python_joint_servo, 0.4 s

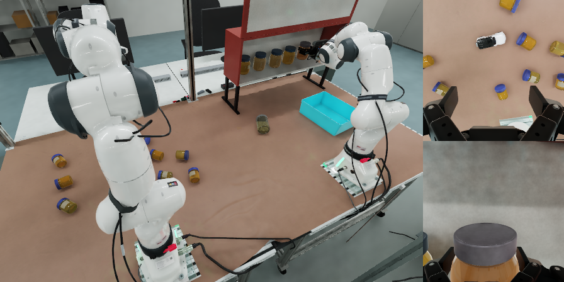R joints -10 37 -20 -90 147 137 -144, 828 -845 328, 100 -5 -3, -5 -100 2, 86. L joints 0 -2 -2 -101 4 97 10, 540 516 419, -5 7 -100, -24 -97 -6, 88. Camera -399 491 950, 66 -31 -69, -42 -91 1
right.servo_j([-0.168, 0.638, -0.348, -1.575, 2.557, 2.390, -2.519])
right.gripper.move(0.086)
left.servo_j([-0.002, -0.032, -0.034, -1.766, 0.071, 1.686, 0.176])
left.gripper.move(0.088)

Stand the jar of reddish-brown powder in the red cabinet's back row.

right.servo_j([-0.177, 0.719, -0.343, -1.496, 2.567, 2.397, -2.496])
right.gripper.move(0.046)
